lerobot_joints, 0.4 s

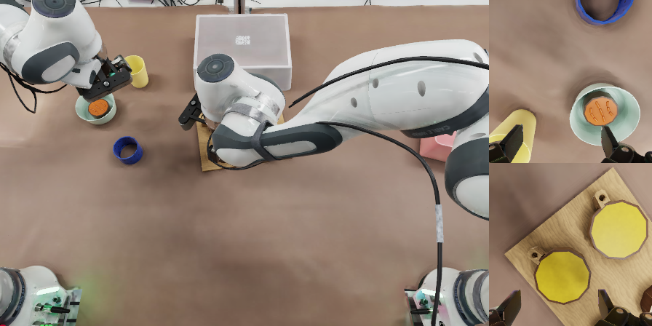R joints 42 40 14 -93 -15 133 1, 394 39 63, 1 0 -100, 90 -44 1, 84. L joints 4 16 -22 -128 31 147 104, 554 382 122, 17 12 -98, -55 83 0, 84. Camera 19 -15 867, 37 1 -93, 0 -100 0
{"right_j1.pos": 42.1, "right_j2.pos": 40.4, "right_j3.pos": 14.5, "right_j4.pos": -93.4, "right_j5.pos": -14.8, "right_j6.pos": 133.1, "right_j7.pos": 1.5, "right_grip.pos": 99, "left_j1.pos": 4.1, "left_j2.pos": 15.6, "left_j3.pos": -22.2, "left_j4.pos": -127.9, "left_j5.pos": 30.9, "left_j6.pos": 147.4, "left_j7.pos": 103.7, "left_grip.pos": 99}

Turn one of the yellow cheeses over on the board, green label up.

{"right_j1.pos": 42.9, "right_j2.pos": 43.6, "right_j3.pos": 13.5, "right_j4.pos": -92.1, "right_j5.pos": -15.1, "right_j6.pos": 135.0, "right_j7.pos": 1.7, "right_grip.pos": 100, "left_j1.pos": 4.1, "left_j2.pos": 15.6, "left_j3.pos": -22.2, "left_j4.pos": -127.9, "left_j5.pos": 30.9, "left_j6.pos": 147.4, "left_j7.pos": 103.7, "left_grip.pos": 100}
